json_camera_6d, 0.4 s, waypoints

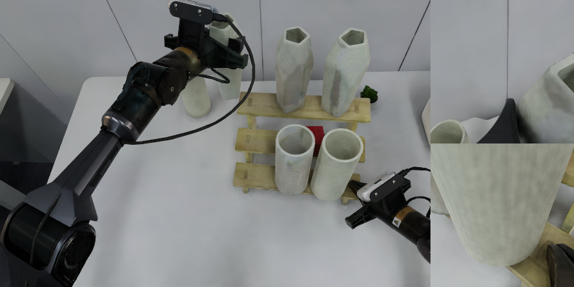R 327 100 817, -38 -37 85, 84 -53 14, 0. L 15 -208 685, 47 -53 70, 88 33 -34, 71. Camera 862, -14 -50 -86
{"right": {"position": [0.327, 0.100, 0.817], "rotation": [-0.395, -0.764, -0.510, 0.836, -0.529, 0.143], "gripper": 0.000}, "left": {"position": [0.015, -0.208, 0.685], "rotation": [0.051, -0.781, -0.622, 0.879, 0.331, -0.343], "gripper": 0.071}}

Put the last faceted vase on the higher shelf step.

{"right": {"position": [0.338, 0.124, 0.831], "rotation": [-0.411, -0.811, -0.416, 0.847, -0.508, 0.155], "gripper": 0.000}, "left": {"position": [0.043, -0.202, 0.686], "rotation": [0.086, -0.789, -0.608, 0.857, 0.370, -0.359], "gripper": 0.029}}
